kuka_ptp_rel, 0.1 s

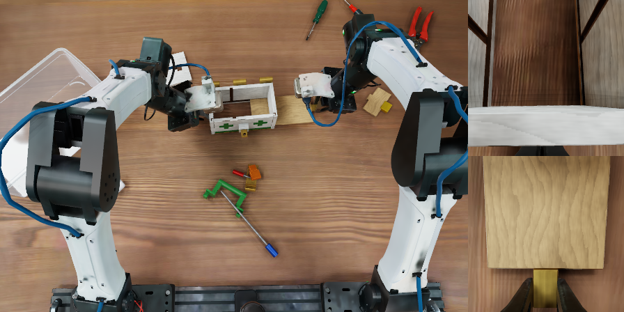R joints 3 132 99 -57 -18 -92, 431 -183 19, -1 31 -95, 100 7 1, 16. L joints -10 126 83 -39 34 76, 405 92 20, 3 -57 -82, -100 -6 0, 0. Camera 62 27 786, 31 0 -95, -2 -100 0

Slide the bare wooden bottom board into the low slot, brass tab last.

R: PTP_REL {A1 0.27, A2 0.29, A3 0.59, A4 -0.91, A5 0.07, A6 0.15}
R: GRIP(14.0)
